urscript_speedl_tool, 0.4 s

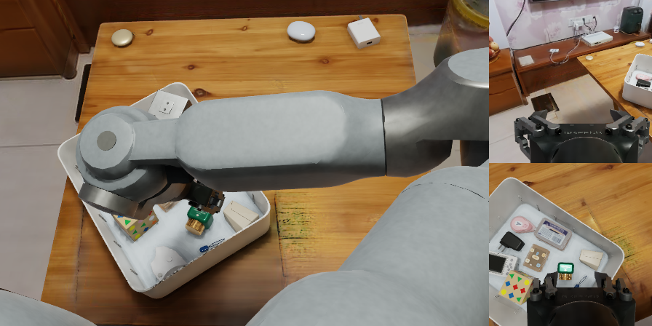R -122 727 360, 11 95 29, 92 1 -39, 61. L -655 618 343, 35 56 75, 90 1 -43, 102. Camera 863, -6 86 50, 100 7 0

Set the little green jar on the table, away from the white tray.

speedl(in_tool([-0.026, -0.027, -0.003, -0.03, -0.04, 0.06]), a=5) # right
rq_move(104) # right
speedl(in_tool([0.000, 0.000, 0.000, 0.00, 0.00, 0.00]), a=5) # left
rq_move(0) # left
